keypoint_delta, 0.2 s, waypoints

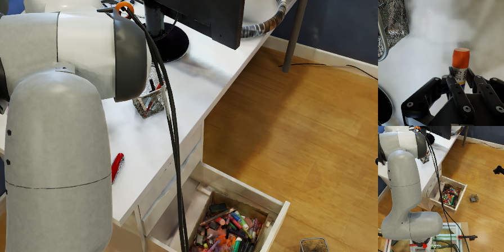R -277 841 798, -2 100 9, -88 2 -48, 27. Camera 900, 0 78 62, 100 0 0

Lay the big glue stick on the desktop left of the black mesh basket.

R505516534481501485528500510
